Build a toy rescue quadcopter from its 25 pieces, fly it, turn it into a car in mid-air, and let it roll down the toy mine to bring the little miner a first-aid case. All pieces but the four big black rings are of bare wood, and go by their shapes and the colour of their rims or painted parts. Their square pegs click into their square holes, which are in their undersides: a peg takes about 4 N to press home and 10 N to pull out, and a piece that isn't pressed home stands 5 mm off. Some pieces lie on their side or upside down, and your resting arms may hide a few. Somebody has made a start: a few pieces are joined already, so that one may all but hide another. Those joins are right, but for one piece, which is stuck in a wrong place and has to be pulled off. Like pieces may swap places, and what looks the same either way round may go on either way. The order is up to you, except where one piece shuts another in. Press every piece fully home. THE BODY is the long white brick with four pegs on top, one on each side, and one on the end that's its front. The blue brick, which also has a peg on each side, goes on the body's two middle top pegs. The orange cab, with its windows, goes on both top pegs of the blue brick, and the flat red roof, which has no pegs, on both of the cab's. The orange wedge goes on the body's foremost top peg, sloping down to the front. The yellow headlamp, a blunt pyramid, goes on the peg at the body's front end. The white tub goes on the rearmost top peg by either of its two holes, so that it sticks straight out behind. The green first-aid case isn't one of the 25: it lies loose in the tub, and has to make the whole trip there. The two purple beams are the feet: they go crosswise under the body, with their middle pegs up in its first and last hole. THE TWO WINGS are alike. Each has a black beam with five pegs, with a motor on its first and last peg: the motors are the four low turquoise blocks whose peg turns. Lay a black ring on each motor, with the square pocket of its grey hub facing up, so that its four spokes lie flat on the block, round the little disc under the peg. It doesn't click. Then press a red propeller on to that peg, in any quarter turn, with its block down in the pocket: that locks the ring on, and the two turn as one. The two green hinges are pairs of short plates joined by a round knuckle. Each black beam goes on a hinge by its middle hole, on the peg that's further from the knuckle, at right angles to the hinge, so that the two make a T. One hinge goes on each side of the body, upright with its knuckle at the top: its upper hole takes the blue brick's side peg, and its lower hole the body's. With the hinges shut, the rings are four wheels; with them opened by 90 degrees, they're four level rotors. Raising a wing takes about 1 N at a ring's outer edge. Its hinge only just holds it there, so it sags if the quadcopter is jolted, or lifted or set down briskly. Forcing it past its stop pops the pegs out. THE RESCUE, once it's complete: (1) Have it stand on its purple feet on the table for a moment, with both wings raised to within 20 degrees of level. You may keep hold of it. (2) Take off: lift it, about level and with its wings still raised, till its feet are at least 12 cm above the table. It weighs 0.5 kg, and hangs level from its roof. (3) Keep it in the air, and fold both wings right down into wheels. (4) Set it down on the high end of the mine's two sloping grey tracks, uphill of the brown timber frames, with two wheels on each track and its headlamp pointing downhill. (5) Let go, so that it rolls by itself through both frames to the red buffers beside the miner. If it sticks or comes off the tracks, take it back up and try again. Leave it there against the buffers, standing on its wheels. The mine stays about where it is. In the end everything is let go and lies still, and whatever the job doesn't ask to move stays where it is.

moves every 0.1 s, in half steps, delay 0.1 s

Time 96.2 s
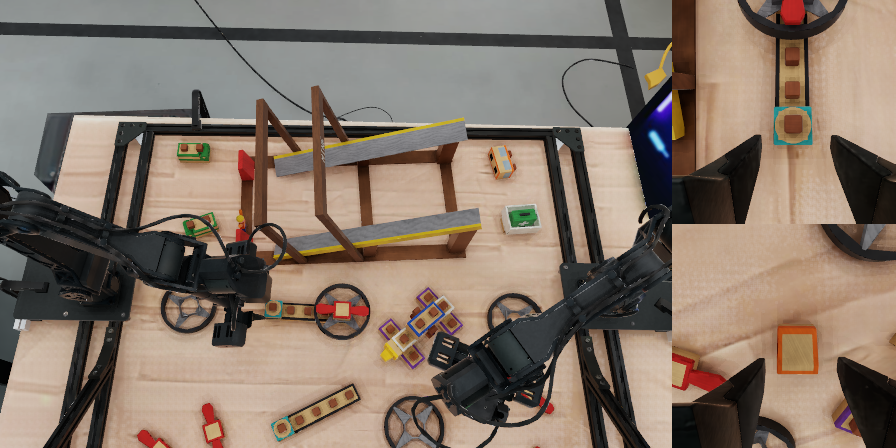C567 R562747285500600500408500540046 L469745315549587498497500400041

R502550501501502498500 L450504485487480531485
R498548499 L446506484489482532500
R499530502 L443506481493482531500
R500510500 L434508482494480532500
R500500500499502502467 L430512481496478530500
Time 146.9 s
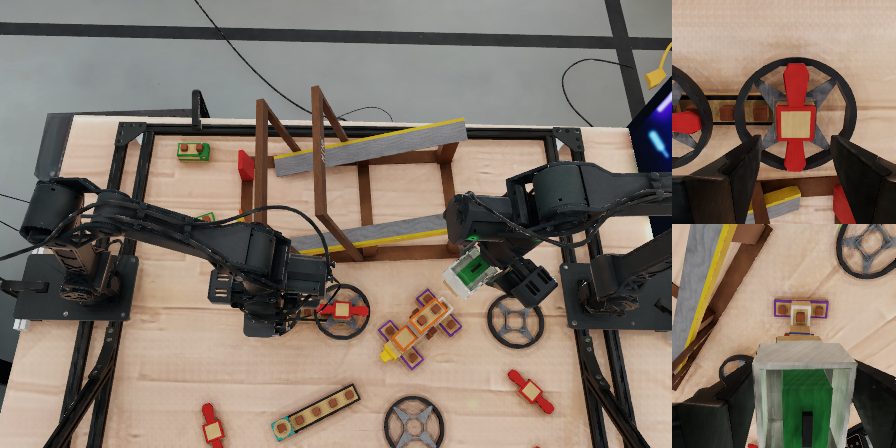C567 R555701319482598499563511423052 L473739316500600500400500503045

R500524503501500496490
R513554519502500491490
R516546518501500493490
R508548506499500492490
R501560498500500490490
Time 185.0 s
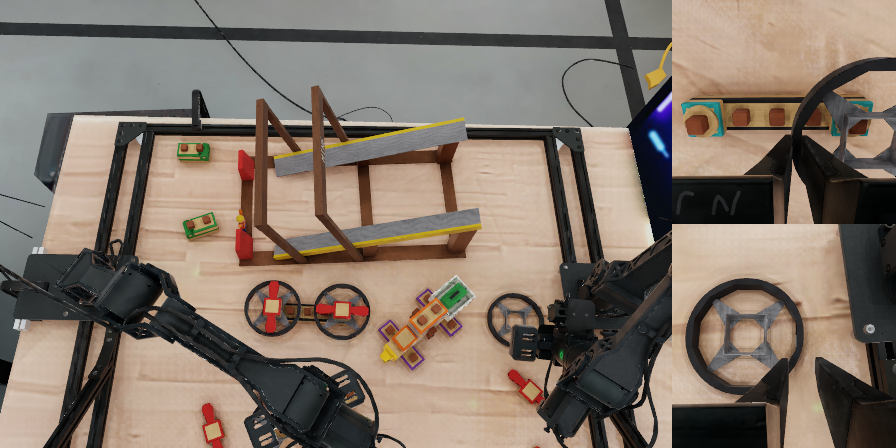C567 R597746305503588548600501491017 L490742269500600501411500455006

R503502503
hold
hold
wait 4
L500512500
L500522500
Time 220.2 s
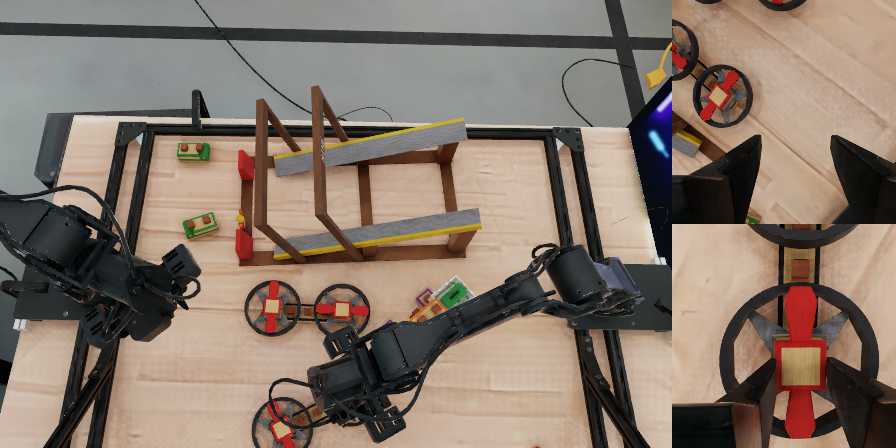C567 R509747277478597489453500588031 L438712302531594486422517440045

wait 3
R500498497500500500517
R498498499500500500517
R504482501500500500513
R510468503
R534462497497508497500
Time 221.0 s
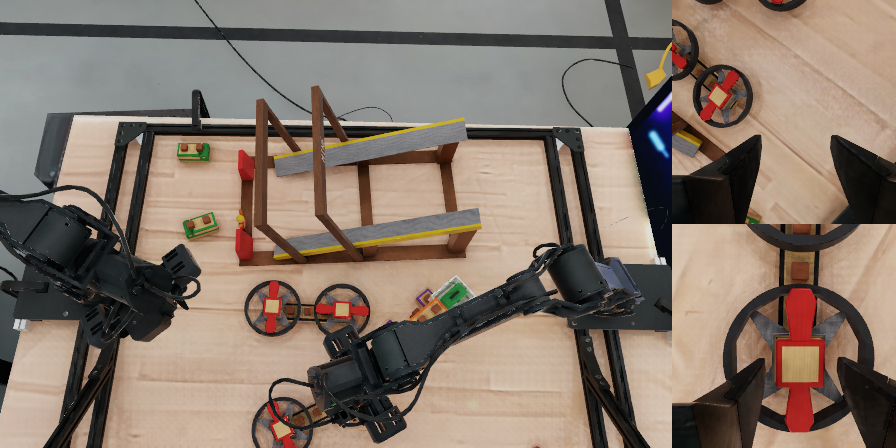C567 R509744277478597489453500588046 L438712302531594486422517440045

R557470487495514493500
R549484488497510495500
R547496487498512493500
R559504482496516492500
R573506477495520488500
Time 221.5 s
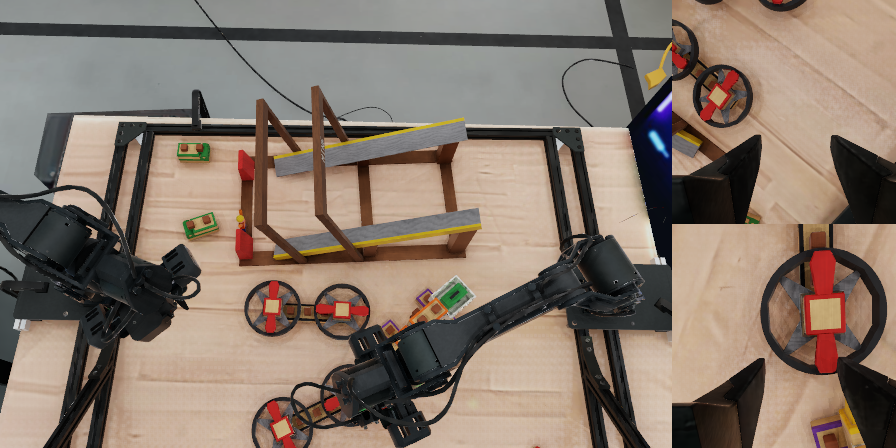C567 R522739274482598489464504593046 L438712302531594486422517440045

R551506485496514492500
R547504484498514493500
R561504480496516492500
R573506475498520490500
R548504485498514493500
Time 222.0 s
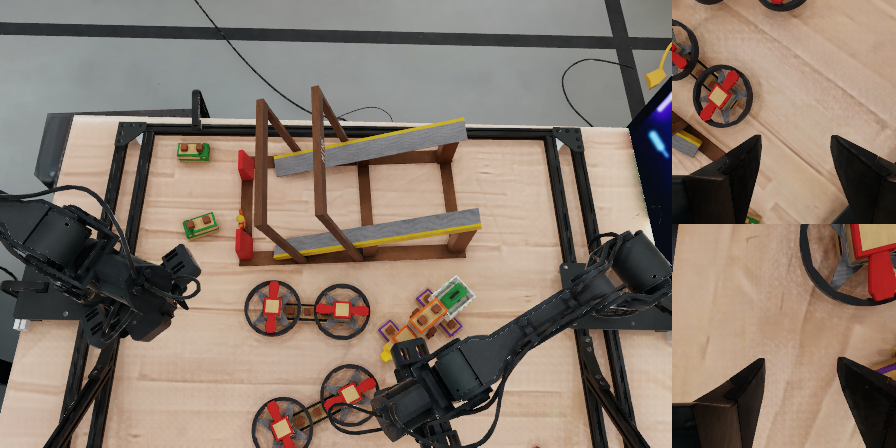C567 R537740269487599489478508597046 L438712302531594486422517440045

R547504484499514494500
R558506483499516492500
R573510477500520490500
R550506484499514492500
R546506486499514494500
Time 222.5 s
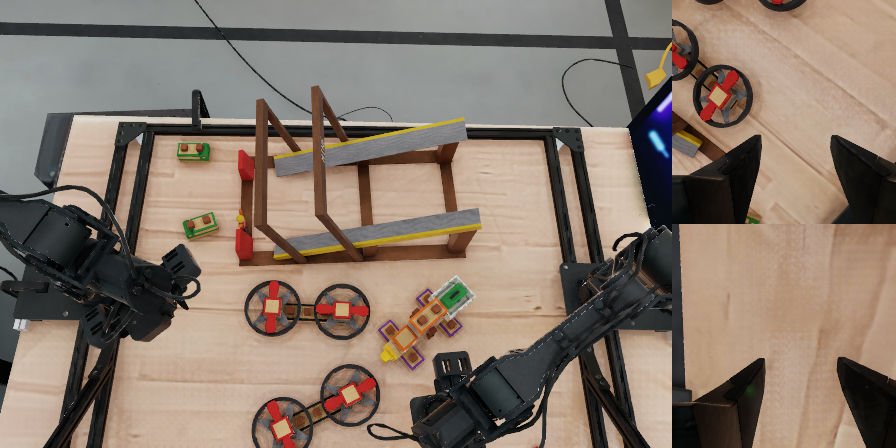C567 R551741264491599490492509599046 L438712302531594486422517440045

R557510482501516493500
R572512476501520493500
R547508484499514494500
R547510487502512494500
R557512482502516494500
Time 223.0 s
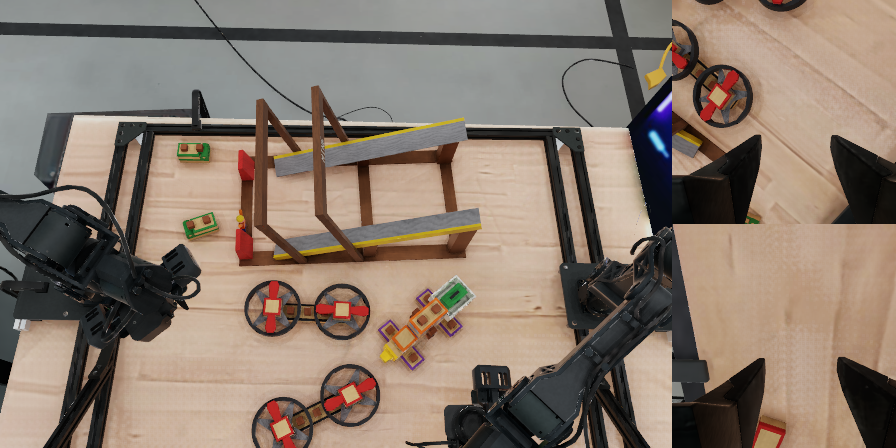C567 R563742261495600492504508600046 L438712302531594486422517440045

R572518476504520493500
R547512487502514494500
R546510486503514497500
R557514482503516497500
R568518478504520495500
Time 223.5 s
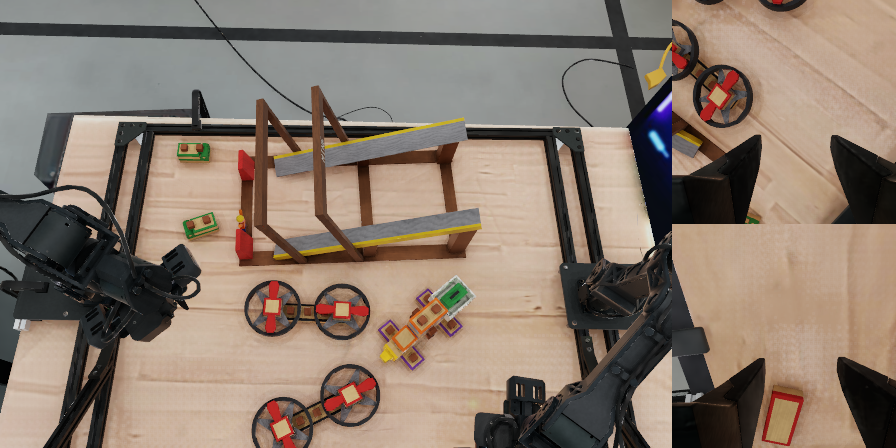C567 R576745257498600495517505598046 L438712302531594486422517440045

R546512486504514495500
R536508488503512497500
R535508490501510498500
R535508490501510498500
R529506493504508498500
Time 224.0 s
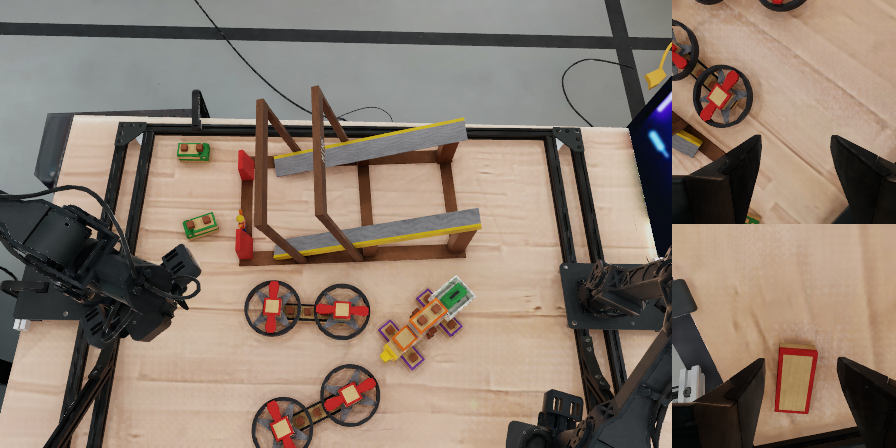C567 R588748253499600498530502595046 L438712302531594486422517440045

R521504494503506500500
R517504496501506498500
R514504496
R513504497501504498500
R511504496
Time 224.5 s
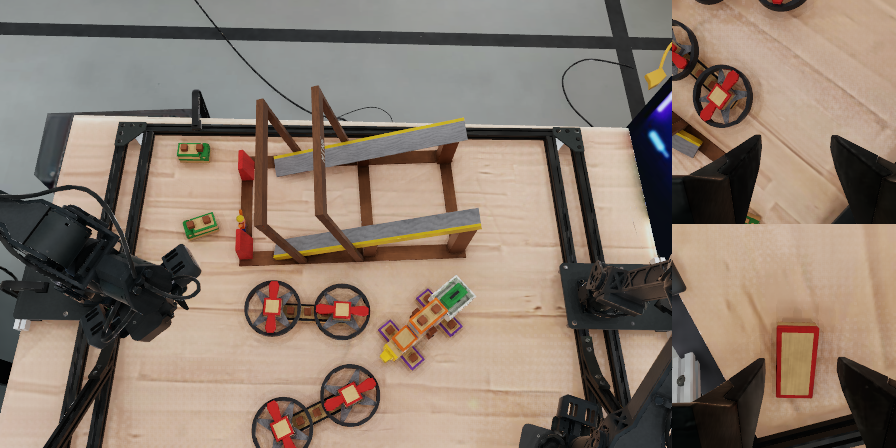C567 R592749252499600499533501594046 L438712302531594486422517440045

R509502495
R510502498500504500500
R508502496
R504502501
hold
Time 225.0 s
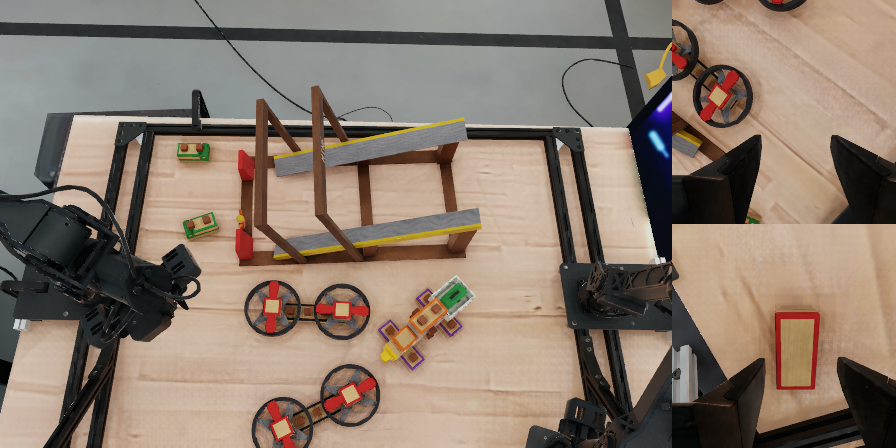C567 R594749251500600500536501593046 L438712302531594486422517440045

hold
hold
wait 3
R501512498 L496508530507504501532
R500522500 L493518559514508501532
R500524500503500500500 L490522572519510502521
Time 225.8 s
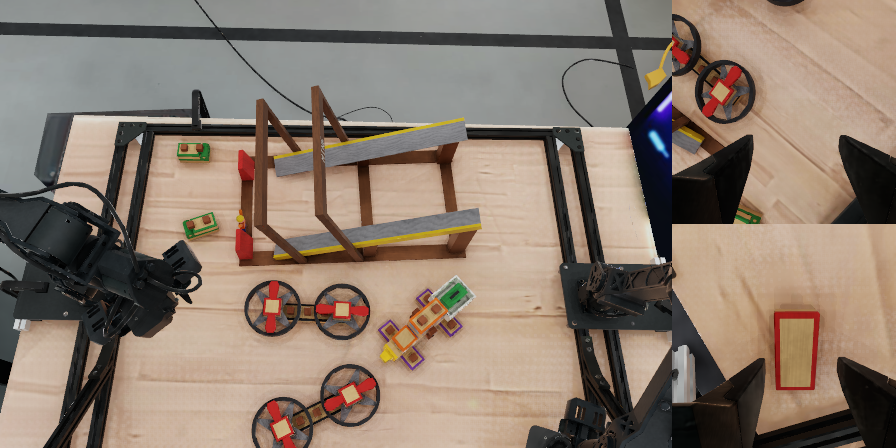C567 R594751251500600500536500593046 L438714307531595489421519442073

R500516500 L494514545512508502505
R500516500 L494514545510508500500
R500520497 L493518559512510502500
R501526498 L491522573515510504500
R500516500 L493514546510508503500
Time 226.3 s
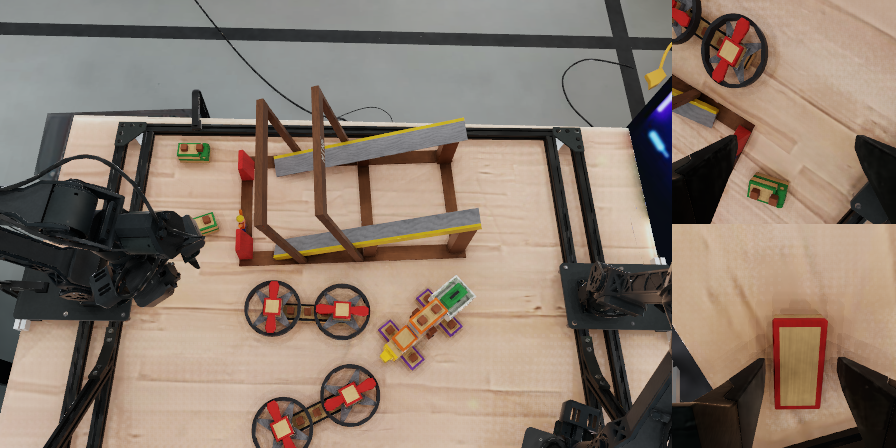C567 R594756251500600501536499593046 L436718322528596497416523451077

R499508502 L491514545509506505500
L491518558511510506500
L490522572513512506500
L494516545509510505500
R500500500500500500467 L494516545508508506500
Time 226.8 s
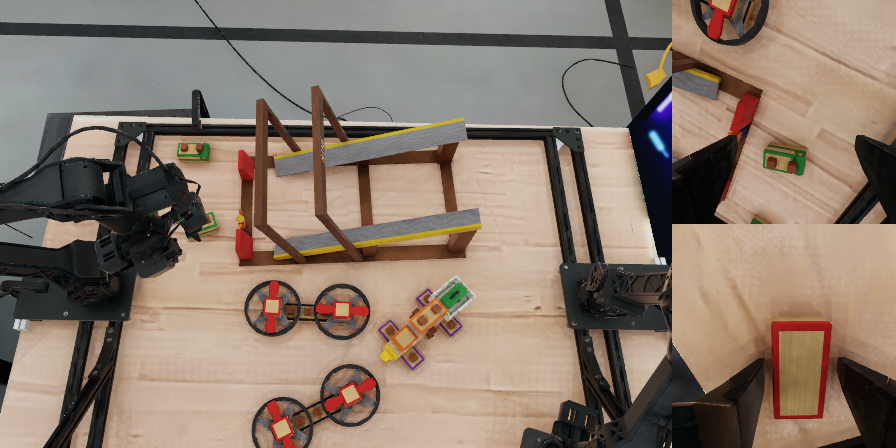C567 R594757251500600501536499593046 L434721334524597502412523459077

R501500498500500500467 L493518556508510506500
R500500500500500500478 L490522572510512510500
R500500500500500500483 L494514545505508507500
R498482499500498500483 L494514545505508507500
R497468503500498500483 L493518559506510508500
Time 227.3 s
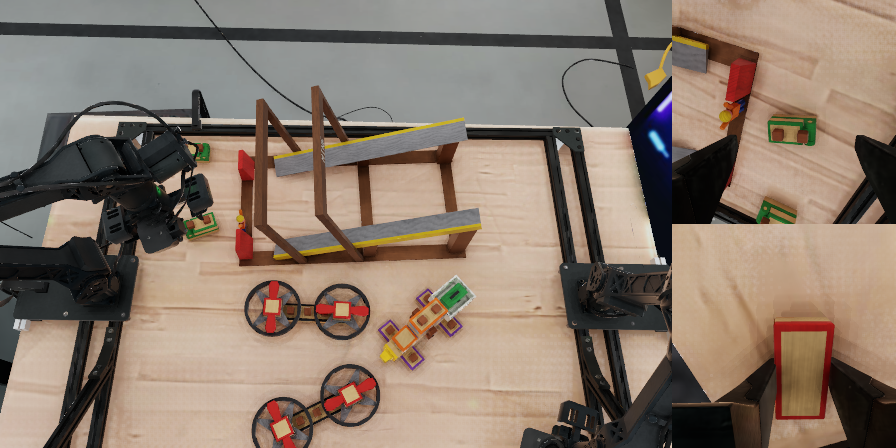C567 R594757251500600500536500593031 L432726348518598505408519466077

R496460505 L490520572506512508500
R497474503 L496512546503508505500
R483476520500492500490 L494512545503508505500
R471470538500482500490 L493518556502512510500
R462464552502478501490 L490522572504514511500
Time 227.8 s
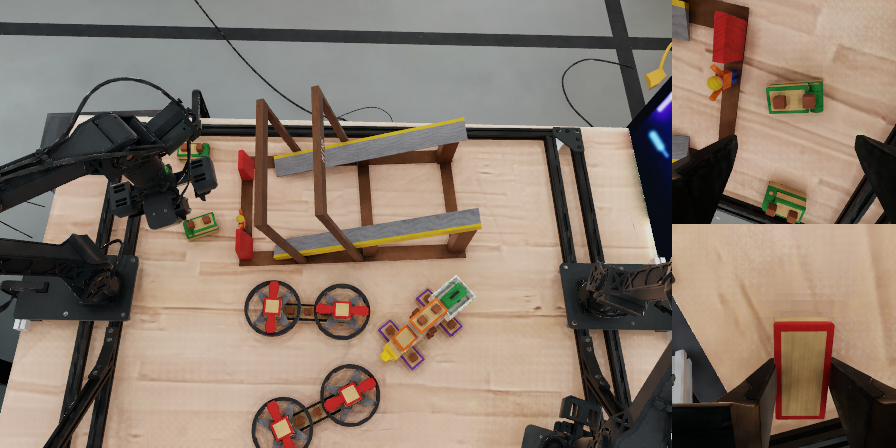C567 R591748255500600500530500595031 L431730362513599506404514475077

R478476533502484501490 L496514546503508505500
R476476532500484500490 L496514546501508506500
R469470544500482500490 L494518557499510507500
R461464553502478501490 L490520572501514508500
R478478533502484501490 L493512546501508506500
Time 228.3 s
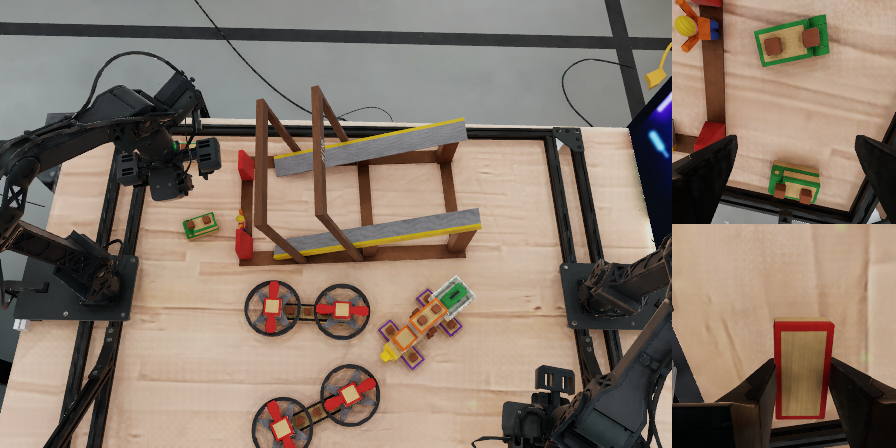C567 R583741265501600501514499599031 L429735377507600506402508485077

R473478532500484500490 L494514545499508507500
R467470543500482500490 L494516557499510507500
R459464552502478501490 L493522572498512506500
R478476533502484501490 L493514546499510504500
R475478534500484500490 L494514545496510505500
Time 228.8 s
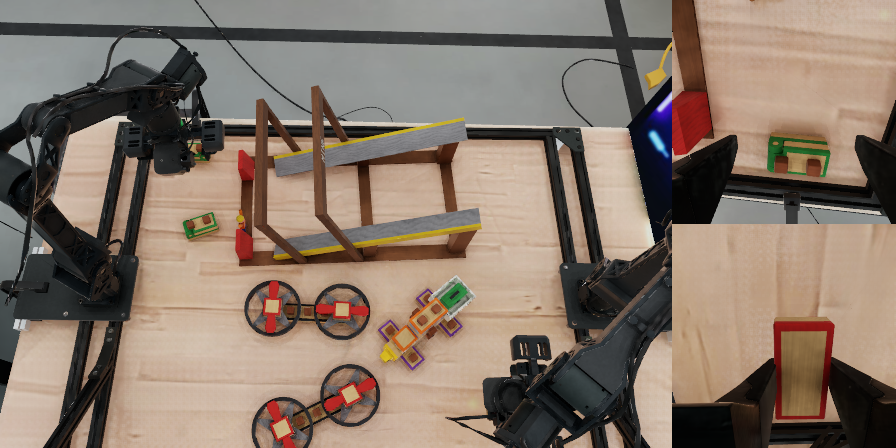C567 R576734275500600501498499600031 L427739390503600504400503493077

R469474544500480500490 L494518557495512506500
R457468552500476503490 L493520572495514506500
R475480534502484501490 L496514543497510503500
R474484535500484500490 L499506514
R466482547500480500490
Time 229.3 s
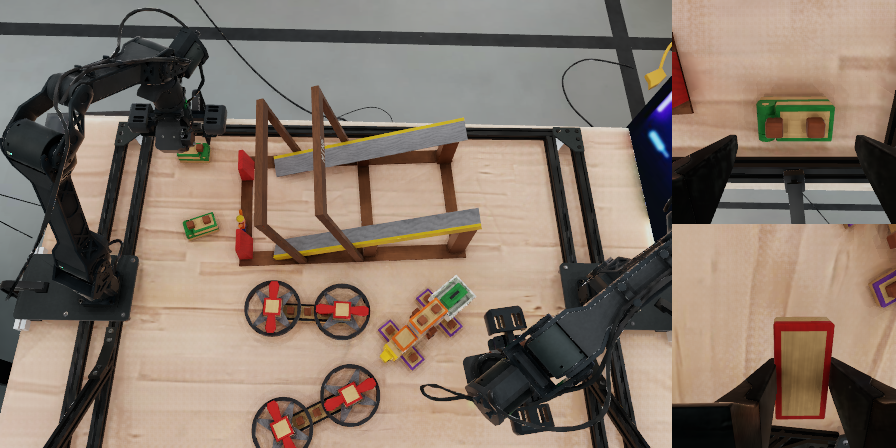C567 R569729283500600501485499599031 L426743401500600500400500500077

R457480558502474501490
R456482557502474501490
R456486557502474501490
R456488560503474500490
R457488558503474500490
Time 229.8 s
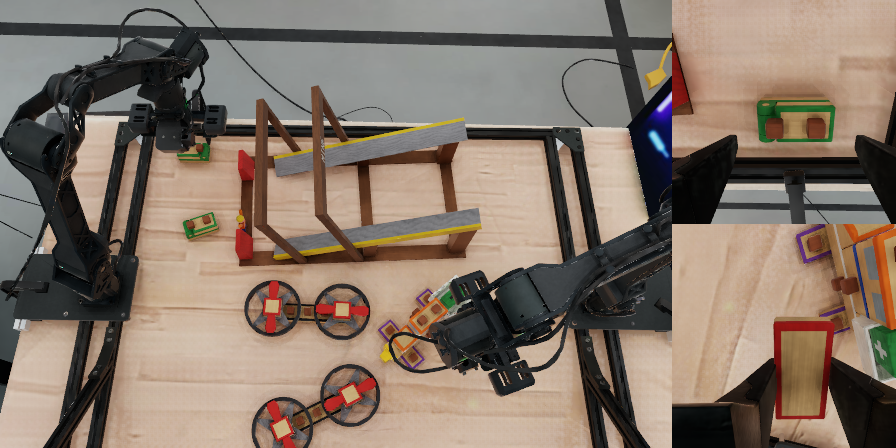C567 R557725298500600500463500593031 L426743401500600500400500501077

R457486558502472501490
R460488555502474501490
R475494536501484498490
R480496527501488498490
R478494526500488500490
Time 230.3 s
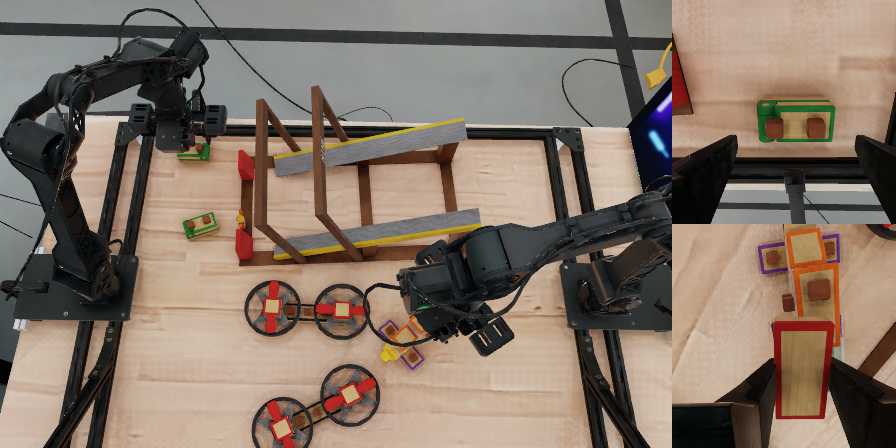C567 R549723309501600501447500585031 L426743401500600500400500501077

R480494527500488500490
R485496524500490500490
R486498517500492500490
R489498514502494501490
R494498511503494500490
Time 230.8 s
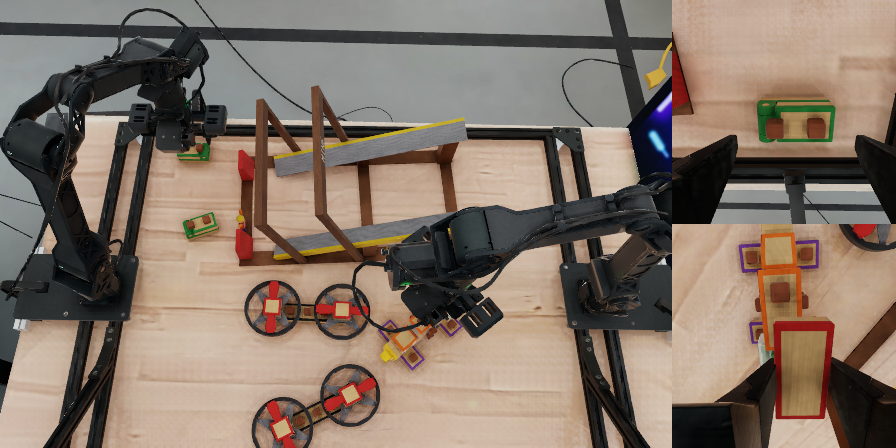C567 R545722314500600500440500580031 L426743400500600500400500501077

R492498509
R494498508500496500490
R494498508
R495498509500496500490
R494498508
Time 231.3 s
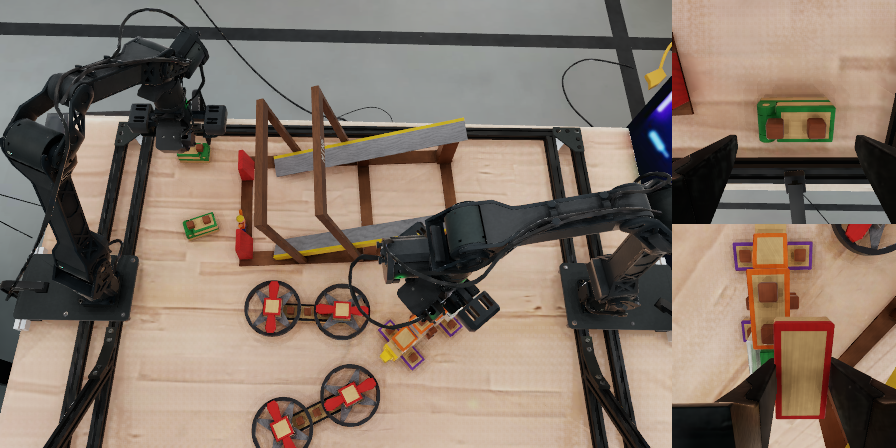C567 R543721316500600501438499578031 L426743400500600500400500501077

hold
hold
hold
hold
R499508486
R496512473
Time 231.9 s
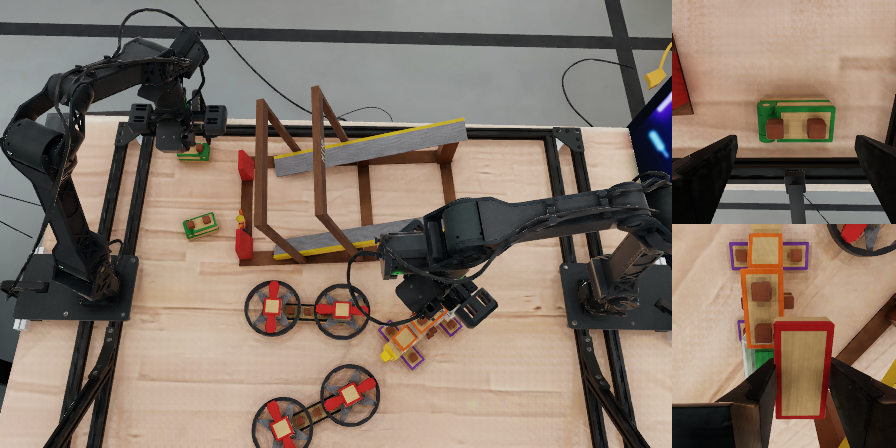C567 R543721316500600501437499578031 L426743400500600500400500501077

R497514469
R498508483
R500508487
R497508487
R497508487
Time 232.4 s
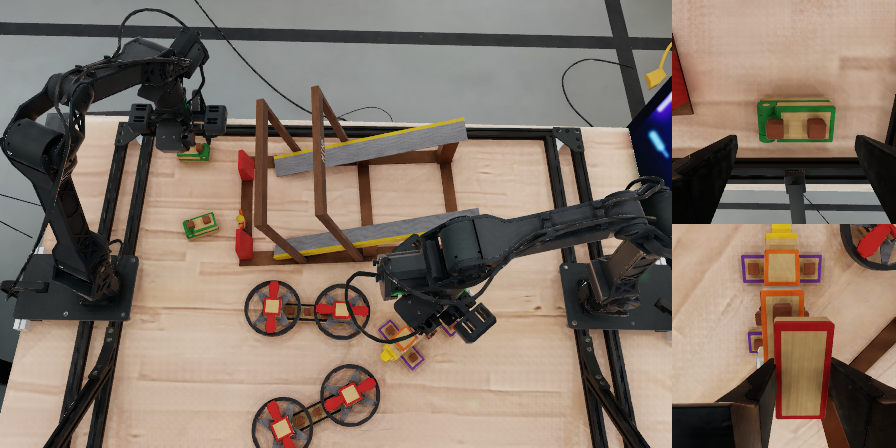C567 R542724311500600501437499578031 L426743400500600500400500501077

R499508489
R499506489498498499490
R499506492
R499504492
R499504489
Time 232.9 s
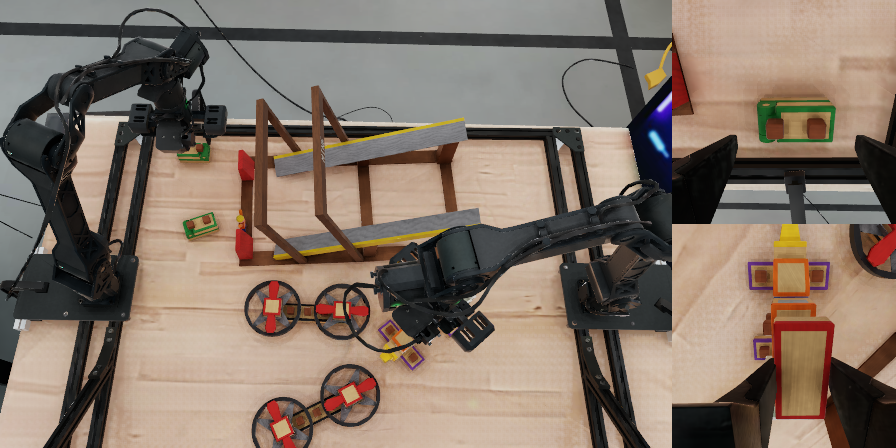C567 R542725309500600501436500577031 L426743400500600500400500501077

R499504494
hold
hold
hold
hold
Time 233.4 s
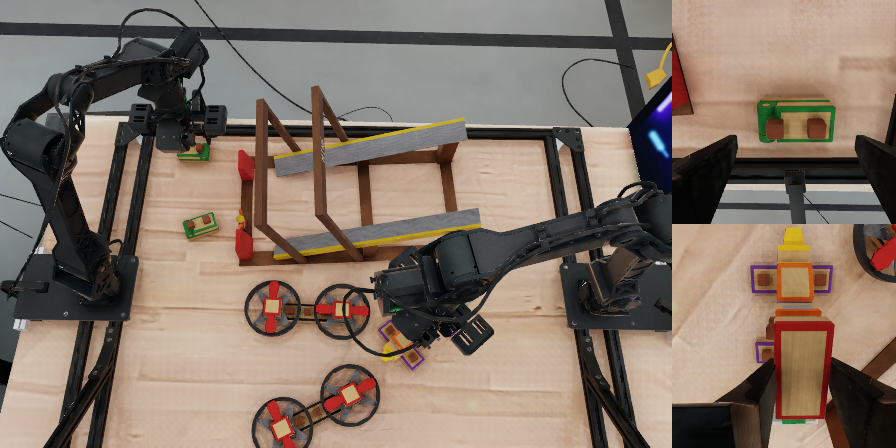C567 R541725308500600501437500577031 L426743400500600500400500501077

hold
R500504500
R501508498
R500510500
R498510499
R500512500
R502510501
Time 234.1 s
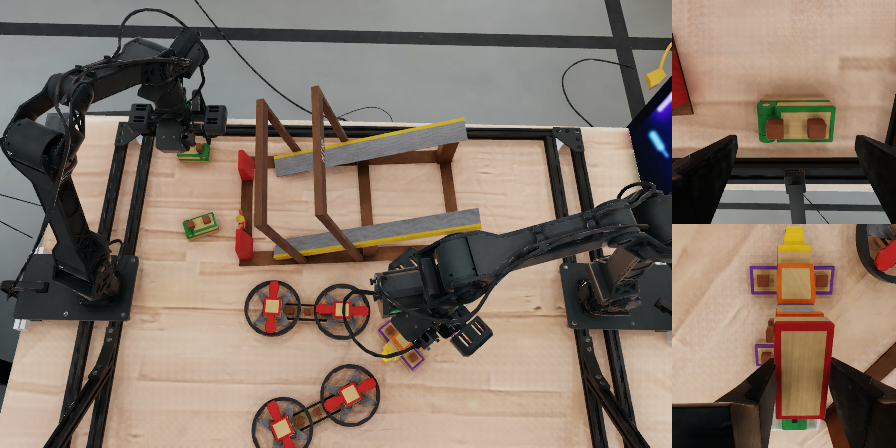C567 R541728308500600501436500577031 L426743400500600500400500501077

R502506501
hold
hold
hold
R502510501
R502516501
